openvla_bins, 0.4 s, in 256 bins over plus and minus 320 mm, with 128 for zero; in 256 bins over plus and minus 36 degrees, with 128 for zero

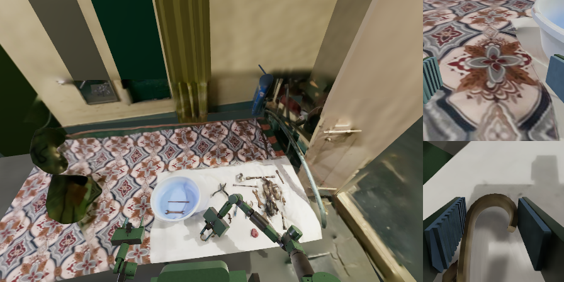R -39 554 1182, -56 81 18, -62 -56 56, 43. L -451 465 1190, -5 -42 91, 100 -5 3, 86. Camera 1268, -2 -69 -72

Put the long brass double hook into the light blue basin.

128 125 124 128 128 128 0 128 128 128 128 128 128 255
